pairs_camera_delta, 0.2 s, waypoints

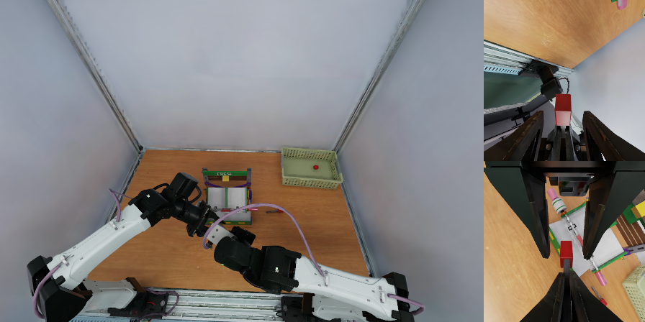R -44 230 631, -41 -12 90, 50 -86 11, 6. L -73 216 649, 77 51 38, 51 -85 10, 38. Camera 895, 0 -63 -77

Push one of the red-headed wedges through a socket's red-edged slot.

R: grip=-6 | L: position x=+4 y=+3 z=+12 rotation rx=+0.6 ry=-1.9 rz=-0.3 grip=+1
